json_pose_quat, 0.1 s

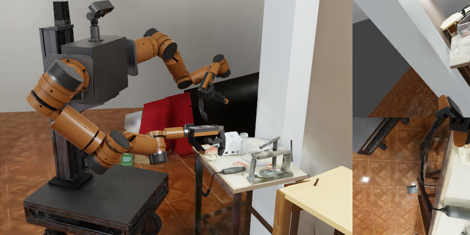R 501 13 54, 11 3 -99, -99 -5 -11, 52, tips -92 -71 151, -113 -134 148, -80 -143 151, -37 -90 43, -18 -109 36. L 428 510 137, 93 -3 -37, -3 -100 1, 151, tips -94 46 167, -183 208 115, -159 231 111, -37 91 42, -19 109 35. Camera 940 -1679 864, -32 88 -34, 94 34 0
{"right": {"position": [0.501, 0.013, 0.054], "rotation": [0.048, -0.724, 0.688, -0.029], "gripper": 0.052, "thumb": [-0.092, -0.071, 0.151], "index": [-0.113, -0.134, 0.148], "middle": [-0.080, -0.143, 0.151], "ring": [-0.037, -0.090, 0.043], "little": [-0.018, -0.109, 0.036]}, "left": {"position": [0.428, 0.510, 0.137], "rotation": [0.012, 0.828, -0.008, 0.561], "gripper": 0.151, "thumb": [-0.094, 0.046, 0.167], "index": [-0.183, 0.208, 0.115], "middle": [-0.159, 0.231, 0.111], "ring": [-0.037, 0.091, 0.042], "little": [-0.019, 0.109, 0.035]}}

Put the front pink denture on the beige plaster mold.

{"right": {"position": [0.500, 0.015, 0.052], "rotation": [0.048, -0.721, 0.690, -0.030], "gripper": 0.051, "thumb": [-0.092, -0.071, 0.152], "ring": [-0.038, -0.091, 0.042], "little": [-0.018, -0.109, 0.035]}, "left": {"index": [-0.183, 0.207, 0.115], "little": [-0.019, 0.109, 0.034]}}
